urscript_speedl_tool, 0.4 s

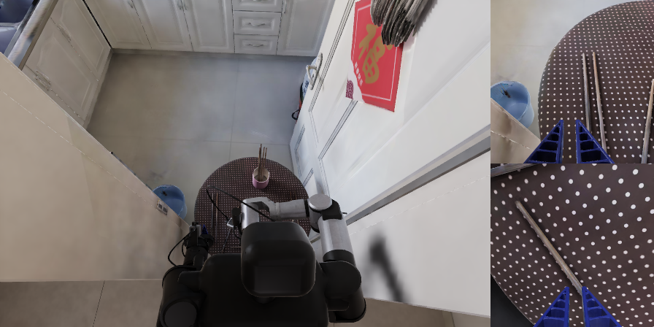R 10 1267 147, -6 98 -21, 49 21 84, 14. L -202 1183 203, -2 58 82, 100 0 2, 13. Camera 1314, -1 92 39, 100 1 0

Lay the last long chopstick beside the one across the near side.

speedl(in_tool([0.086, -0.008, 0.004, 0.03, 0.14, 1.09]), a=5) # right
rq_move(224) # right
speedl(in_tool([0.000, 0.000, 0.000, 0.00, 0.00, 0.00]), a=5) # left
rq_move(223) # left
